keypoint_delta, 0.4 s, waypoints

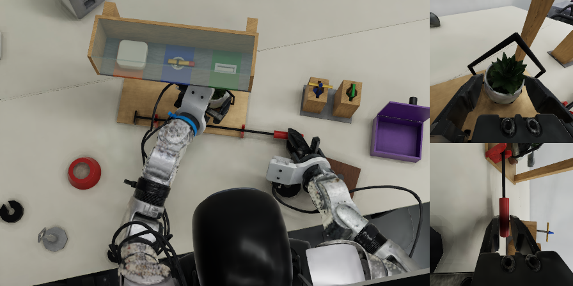R 157 1059 309, -30 47 83, 8 -85 52, 16. L 0 1043 403, 45 47 76, 86 0 -51, 66. Camera 1085, 0 96 27, 100 0 0

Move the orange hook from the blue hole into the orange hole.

R500500500501487508499513492 L479474459492493512496492502
